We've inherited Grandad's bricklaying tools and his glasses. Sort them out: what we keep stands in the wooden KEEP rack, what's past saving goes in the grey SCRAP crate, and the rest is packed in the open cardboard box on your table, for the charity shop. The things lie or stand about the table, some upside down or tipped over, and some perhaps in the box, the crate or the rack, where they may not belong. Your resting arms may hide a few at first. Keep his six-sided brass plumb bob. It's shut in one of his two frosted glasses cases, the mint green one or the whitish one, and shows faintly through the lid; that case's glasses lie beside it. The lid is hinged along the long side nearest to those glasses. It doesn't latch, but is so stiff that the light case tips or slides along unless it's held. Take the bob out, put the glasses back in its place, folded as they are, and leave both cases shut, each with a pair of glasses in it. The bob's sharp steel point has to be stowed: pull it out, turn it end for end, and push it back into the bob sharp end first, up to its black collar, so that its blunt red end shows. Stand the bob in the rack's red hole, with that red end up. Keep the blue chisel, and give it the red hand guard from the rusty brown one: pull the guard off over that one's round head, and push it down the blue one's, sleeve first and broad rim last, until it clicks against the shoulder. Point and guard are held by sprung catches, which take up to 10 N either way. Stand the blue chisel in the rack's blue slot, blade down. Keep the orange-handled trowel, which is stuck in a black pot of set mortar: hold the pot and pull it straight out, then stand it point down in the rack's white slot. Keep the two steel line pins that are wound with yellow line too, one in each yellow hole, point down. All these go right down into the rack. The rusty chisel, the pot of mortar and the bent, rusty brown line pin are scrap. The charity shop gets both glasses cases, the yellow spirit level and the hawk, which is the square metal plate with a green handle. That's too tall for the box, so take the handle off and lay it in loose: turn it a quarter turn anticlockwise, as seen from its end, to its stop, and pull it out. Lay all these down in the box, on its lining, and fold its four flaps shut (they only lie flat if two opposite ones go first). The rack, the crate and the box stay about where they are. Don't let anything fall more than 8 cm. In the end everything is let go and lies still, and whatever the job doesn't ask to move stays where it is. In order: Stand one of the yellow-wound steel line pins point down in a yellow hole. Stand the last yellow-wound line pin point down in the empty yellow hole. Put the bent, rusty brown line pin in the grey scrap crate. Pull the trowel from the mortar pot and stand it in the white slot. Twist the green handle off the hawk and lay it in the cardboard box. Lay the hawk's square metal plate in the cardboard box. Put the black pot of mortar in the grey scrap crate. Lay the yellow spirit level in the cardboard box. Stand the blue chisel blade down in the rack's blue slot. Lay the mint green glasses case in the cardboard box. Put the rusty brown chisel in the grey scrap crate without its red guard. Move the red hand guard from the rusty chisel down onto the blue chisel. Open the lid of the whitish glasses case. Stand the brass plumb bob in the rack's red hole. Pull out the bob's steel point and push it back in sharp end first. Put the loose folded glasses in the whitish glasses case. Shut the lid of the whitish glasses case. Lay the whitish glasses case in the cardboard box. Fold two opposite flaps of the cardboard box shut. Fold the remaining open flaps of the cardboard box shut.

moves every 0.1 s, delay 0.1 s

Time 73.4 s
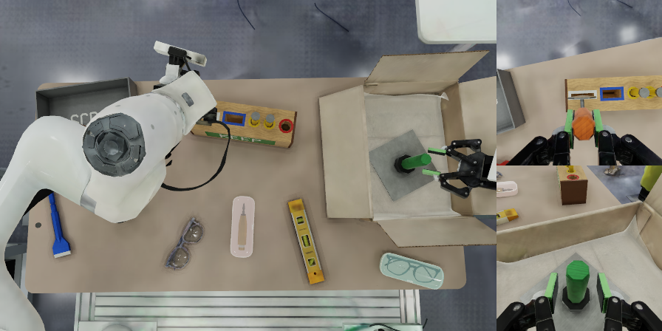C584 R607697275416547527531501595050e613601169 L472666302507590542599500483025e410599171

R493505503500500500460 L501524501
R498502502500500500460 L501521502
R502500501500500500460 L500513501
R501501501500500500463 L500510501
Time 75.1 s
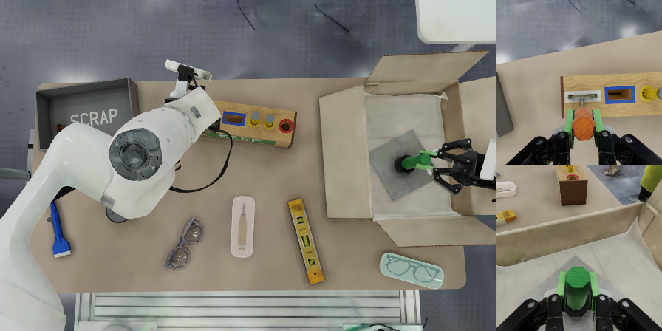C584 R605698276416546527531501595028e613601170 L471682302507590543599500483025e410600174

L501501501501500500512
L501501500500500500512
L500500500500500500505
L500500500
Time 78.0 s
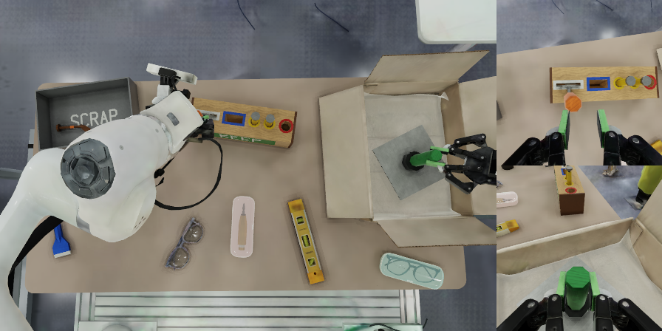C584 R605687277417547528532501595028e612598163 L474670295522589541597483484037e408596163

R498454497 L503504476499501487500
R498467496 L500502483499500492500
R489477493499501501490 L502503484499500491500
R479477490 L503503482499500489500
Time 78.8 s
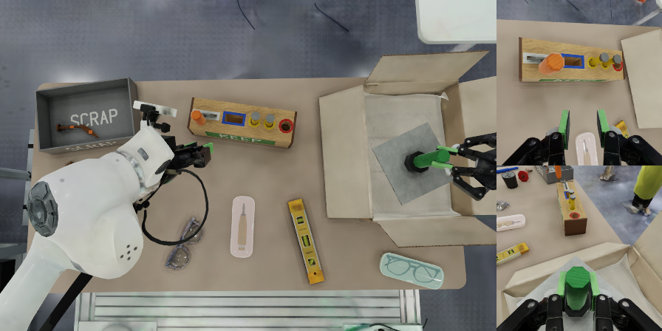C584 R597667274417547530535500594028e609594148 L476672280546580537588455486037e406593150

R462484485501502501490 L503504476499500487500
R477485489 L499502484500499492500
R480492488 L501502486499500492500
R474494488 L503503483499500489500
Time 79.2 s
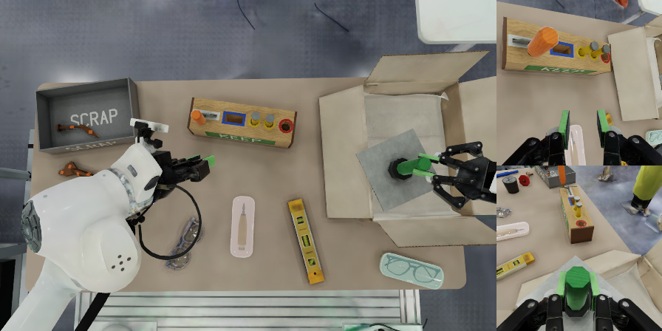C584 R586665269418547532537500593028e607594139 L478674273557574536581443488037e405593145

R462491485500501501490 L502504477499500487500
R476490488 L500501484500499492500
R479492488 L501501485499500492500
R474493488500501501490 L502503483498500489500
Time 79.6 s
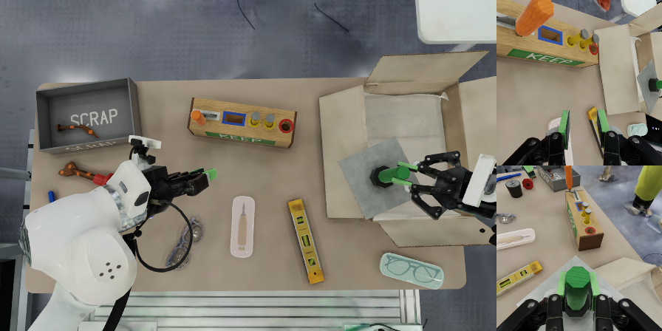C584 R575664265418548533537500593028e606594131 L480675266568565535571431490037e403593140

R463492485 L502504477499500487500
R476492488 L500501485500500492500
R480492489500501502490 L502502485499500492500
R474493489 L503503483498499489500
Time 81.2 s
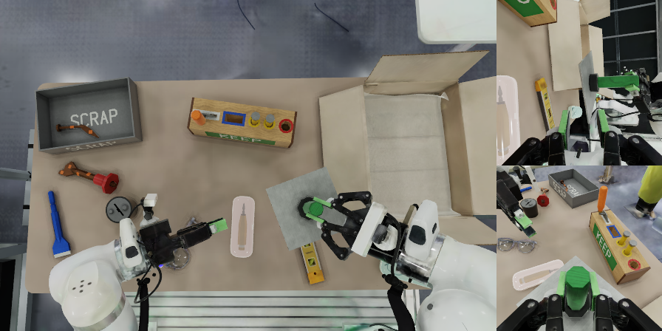C584 R531662248421548537542500591028e604597113 L488680238593519532521402497037e398593134

R469492487 L509509486499499490500
R475492489500502501490 L506507490499499492500
R490493495 L503502495500499496500
R497493497 L506503499500499497500
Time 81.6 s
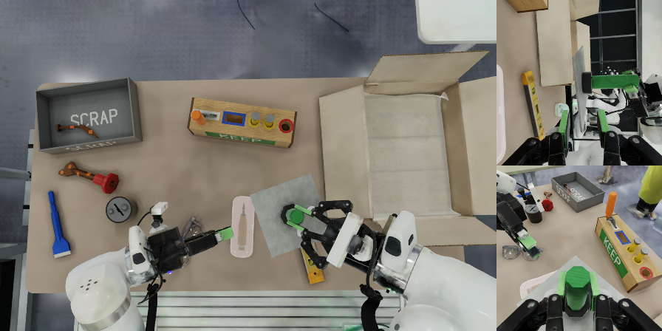C584 R522662244421548538544500590028e604597113 L492683234594509532510400499037e399593137

R500493498 L511502500499499496500
R499493498 L513503499499500496500
R499493498 L509504500500500497500
R499493498 L506502500
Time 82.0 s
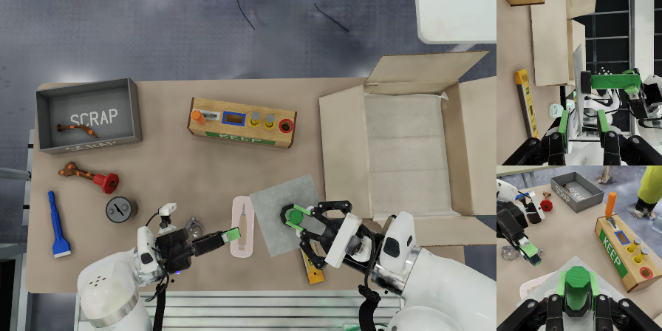C584 R522661244421548539544500590028e604597112 L496684234595504532504400500037e401593142

R499495498 L506502499500499498500
R500498499 L507502500499499498500
L507502500500500497500
L505502500
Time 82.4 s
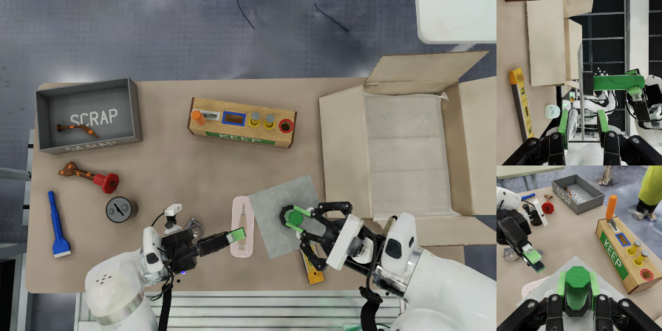C584 R522660244421547539544500590028e604597112 L499684233595501532501400500037e402593144

L502502501
hold
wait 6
L510500503499499500500
L518499506
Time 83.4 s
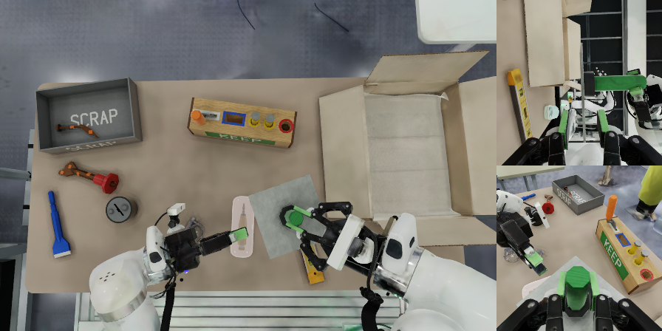C584 R522660244421547539544500590028e604597112 L500684234594500533500400500037e404593147

L517500506
L512501507
L510501505
L513500504
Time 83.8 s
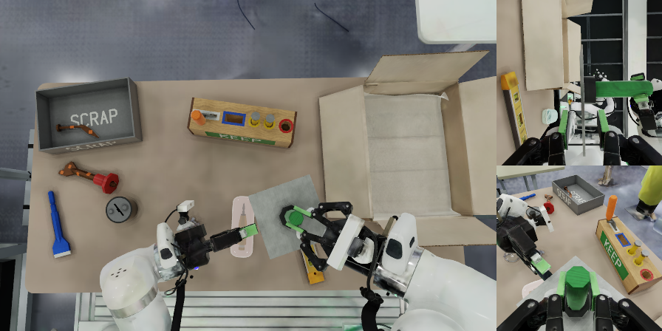C584 R522660244421547539544500590028e604597112 L507684236594500533500400500037e406593149

L507501503
L505500503
L506500503
L508501503
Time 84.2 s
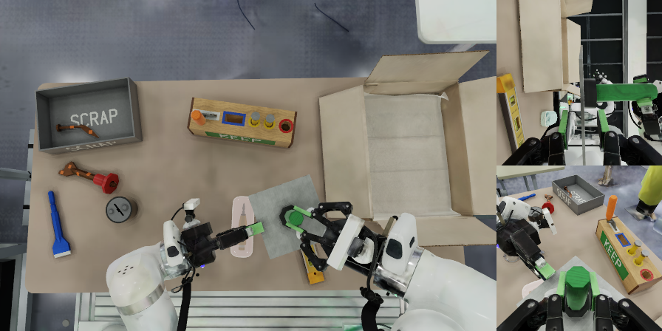C584 R522660244421547539544500590028e604597112 L509684237594500533500400500037e407594151

L508501503
L507500503
L505500502
L503501501500500499464
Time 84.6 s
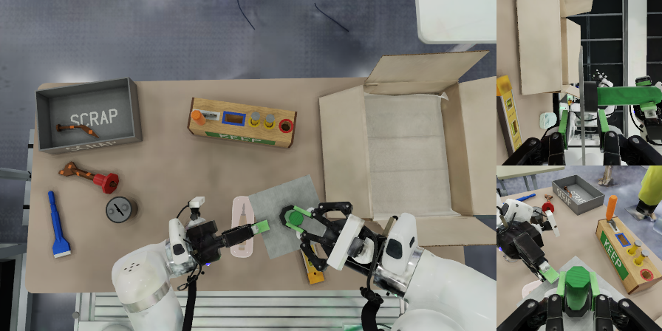C584 R522660244421547539544500590028e604597112 L512684238594500533500400501037e408594153

L501501501500500499464
L500500501500501499466
L500499501500500500477
L500499501500500500487
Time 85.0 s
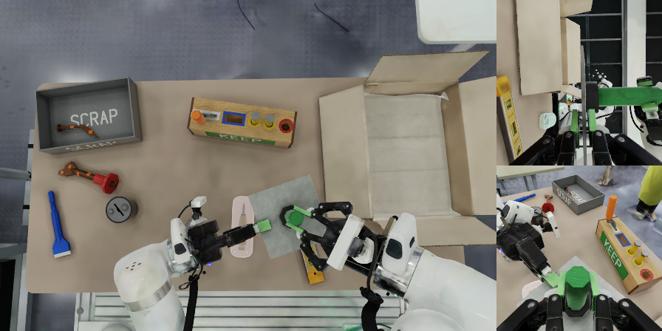C584 R522660244421547539544500590028e604597112 L512684238594499533499400500006e409594153

L500500500500500500495
L500500500500500500495
L500500500500500500495
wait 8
R499500499500492500490 L500500501500503500495
R499500499500484500490 L499500502500506500495
R500500502499481501490 L499500505500507500495
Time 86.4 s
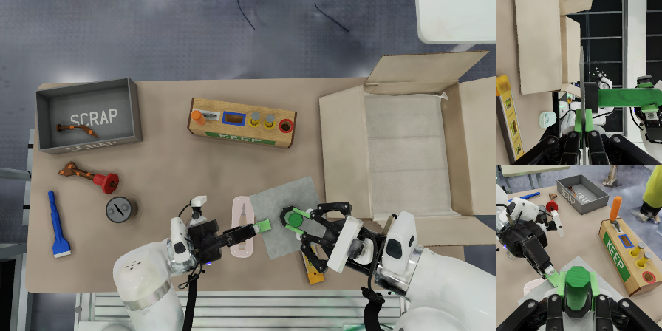C584 R521660242418548533537500593028e604597113 L512684238595500530499400500006e409594154

R499501503500482500490 L499501506500507500495
R499501500500482500490 L499501504500507500495
R499499500499481500490 L499499503500507499495
R500500501499481501490 L499500504500506500495
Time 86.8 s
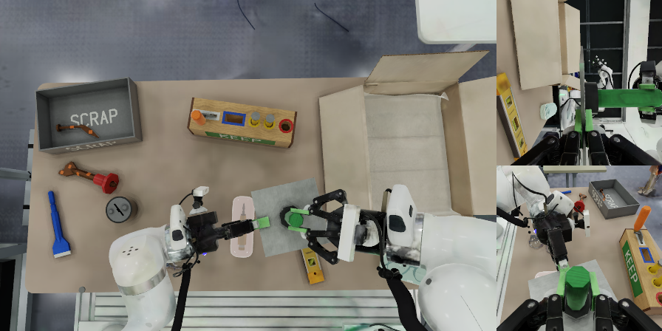C584 R521660242412547509511500599028e604594125 L512684239598500521500400500006e409595158

R499501502499482500490 L499501504500506500495
R500500500500482500490 L499500504500507500495
R499500500500481500490 L500500504500507499495
R500500501499482501490 L500500504500507500495
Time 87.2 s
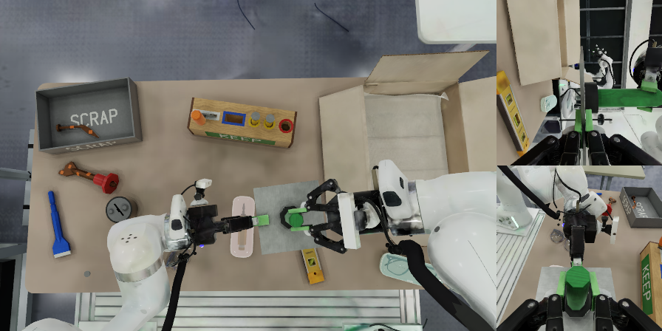C584 R521660242413547485483500599028e602593139 L512684241599500511500400500006e410596162

R499501501499482500490 L499501504500507500495
R499500500500481500490 L499499504500507500495
R499500501500481500490 L499499504500507499495
R500501501499482501490 L500500504500507500495
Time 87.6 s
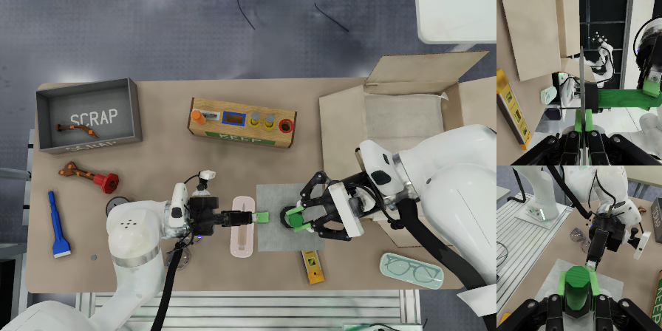C584 R522660241422547459454501589028e599596155 L512684242600500500500400500006e411598168

R500500501499482500490 L500500504500507500495
R500500501499481500490 L500500504500507500495
R500500501499481500490 L500500504500506499495
R499502502499489500490 L499499504499504499495
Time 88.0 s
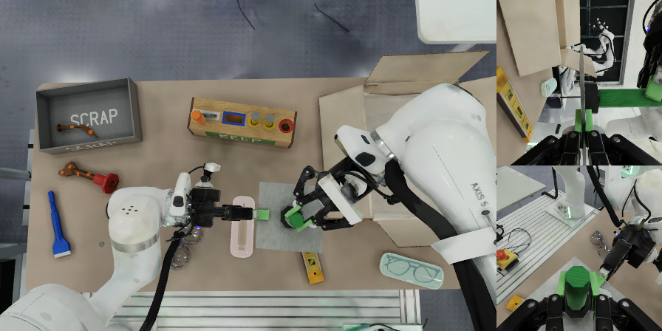C584 R522659241435546440432501574028e596599168 L512685243600500491500400500006e412600172

R499502502500497500490 L499498502
R500501498 L500497500
R500502498 L500498499
R499502499
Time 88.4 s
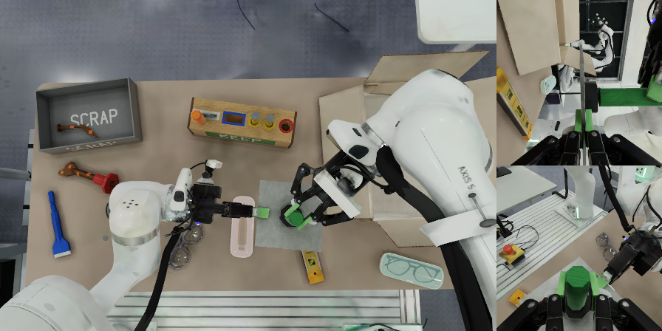C584 R522659241437546438431501572028e595601172 L512685243599499489499400501006e412601174

R499502499
R499502500 L499498501
R499502500 L499498501
L500498501
L500498500
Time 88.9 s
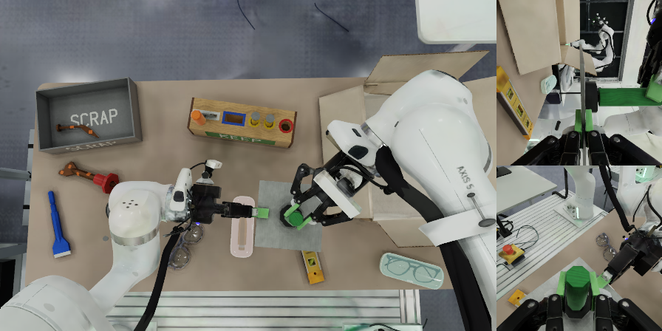C584 R522660241437546438431501572028e595601172 L512685243599499489499400501006e412601174

L500498500
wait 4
R500497500
R500495500
R500489500
R500484500
R500471500 L500503500
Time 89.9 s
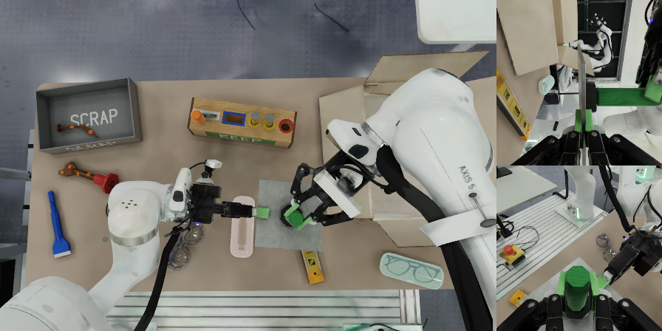C584 R522658241437546438430501572028e595601171 L512683244599498489498400501006e412601173

R500459499 L500506499
R500471500 L500503499
R500492502
R499503502
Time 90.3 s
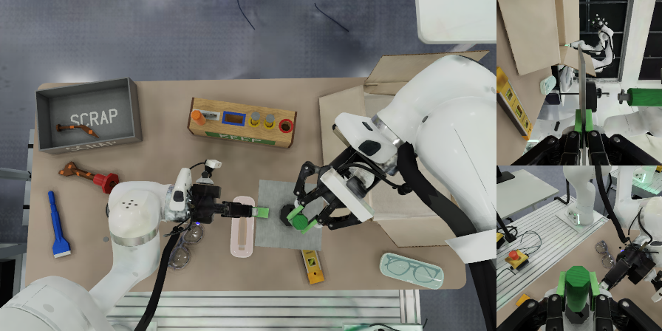C584 R522647240437546437430502571028e595601170 L512685244599499490499400501006e412601174

R499499503
R500495502
R500496502
R500498501
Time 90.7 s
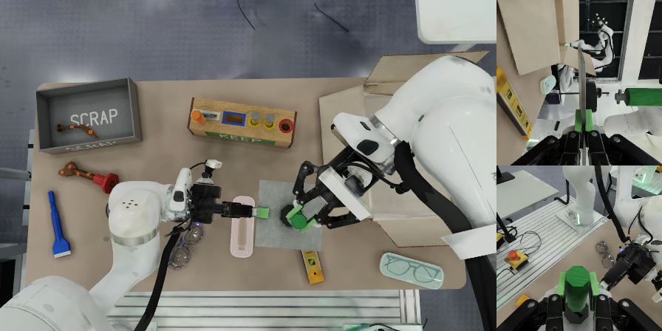C584 R522648241437546437430502572028e595601171 L512685244599499489499400501006e412601174

hold
hold
R510506504497506494490
R519511507495511489490
R526514507495513488490
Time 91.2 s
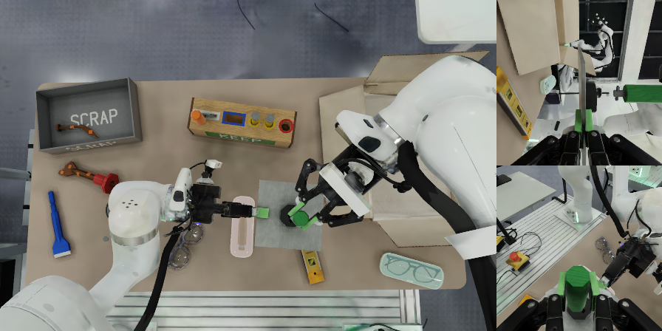C584 R524649243436548440435508576028e596600170 L512685244599499489499400501006e412601174

R524513506494513487490
R522515507494513487490
R522515507495512487490
R523514507495512487490
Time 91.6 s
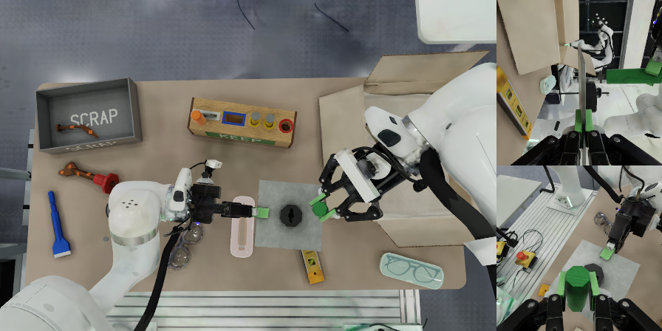C584 R534655246435555449455526585028e598599166 L512685244599499489499400501006e412601174

R524513506494513487490
R524514507494513487490
R524515507494512487490
R523514507494512487490
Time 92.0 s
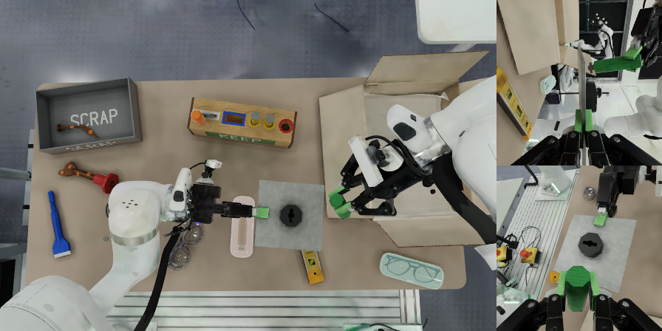C584 R544660250437564456479540589028e600598164 L512685244599499489499400501006e412601174

R523514507494513487490
R524514507495513487490
R524513506495512487490
R524513506494512487490
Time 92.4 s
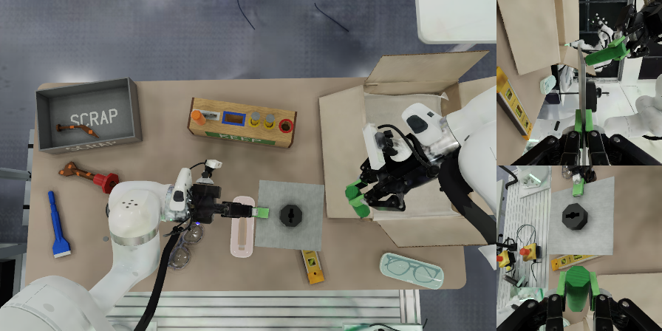C584 R555667254443573463508551586028e601597163 L512685244599499489499400501006e412601174

R524514507494512487490
R524515508494512487490
R524515508494513487490
R524514508494513487490
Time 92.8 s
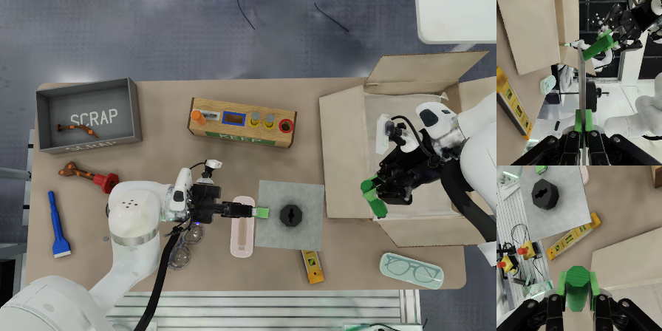C584 R565673257450580466535554577028e601598163 L512685244599499489499400501006e412601174

R524513508494512487490
R523514508494512487490
R524515509494512487490
R524515508494512487490
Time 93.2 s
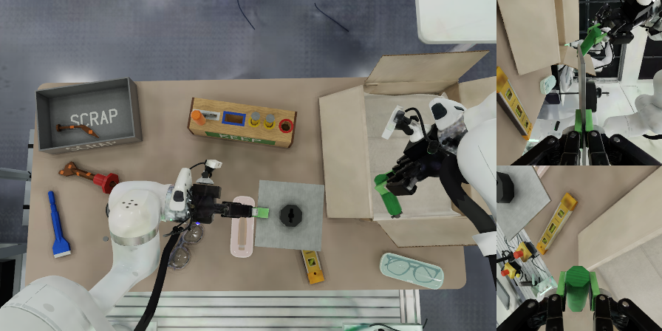C584 R574678260458585467556552565028e601598165 L512685244599499489499400501006e412601174

R524514508494512487490
R523515509494512487490
R523516508494512486490
R521518508494513486490
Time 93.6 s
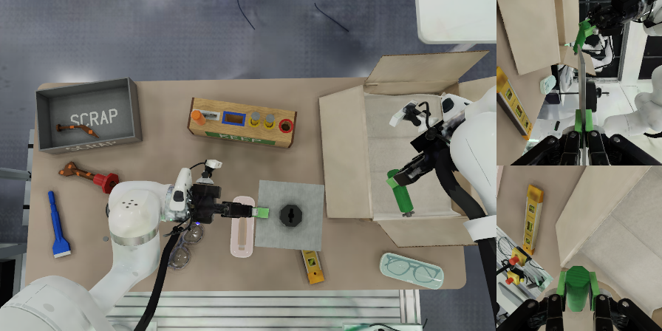C584 R584684263469589467576544547028e601600169 L512685244599499489499400501006e412601174

R520519507494513487490
R517521506494512487490
R515523505493512487490
R508525504493512487490
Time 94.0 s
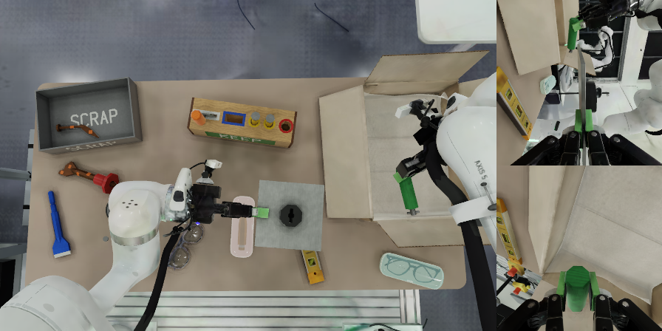C584 R592694265481591463593529524028e600603176 L512685244599499489499400501006e412601174

R505527502494512487490
R502527501494512487490
R501527500494512487490
R502526501497506492490
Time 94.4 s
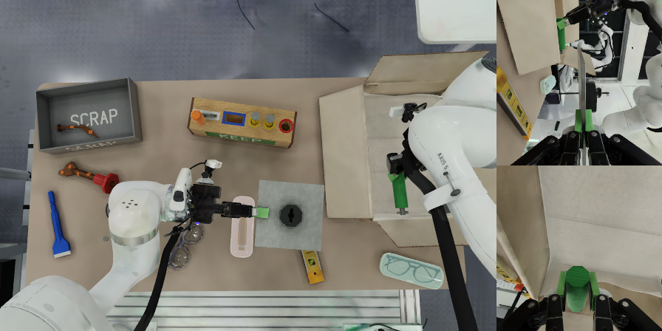C584 R593705265490590457599513503028e598606181 L512685244599499489499400501006e412601174

R502523502
R502517500
R502514499
R501513501
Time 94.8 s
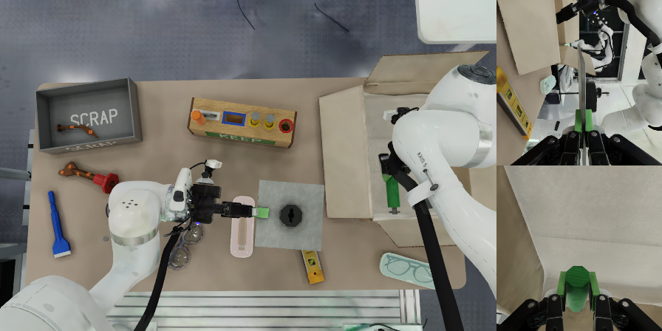C584 R593713266492590457599510502028e596608184 L512685244599499489499400501006e412601174

R500511501
R500508500
R500505500
R500505500
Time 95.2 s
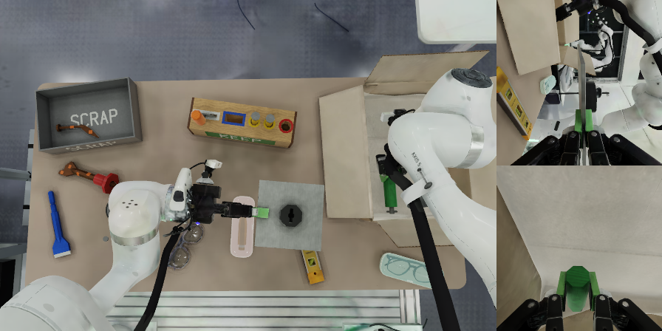C584 R593717266492590457599510502028e596609186 L512685244599499489499400501006e412601174

R500507500
R501509500
R501507501
R500503501
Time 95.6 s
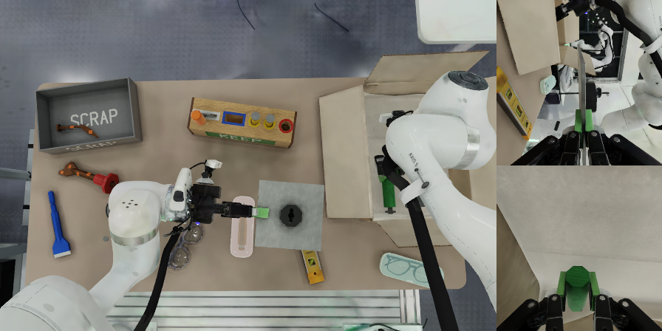C584 R593719266492590457599510502028e596610186 L512685244599499489499400501006e412601174

hold
hold
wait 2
R500500500499500500514
R500500500499500500509
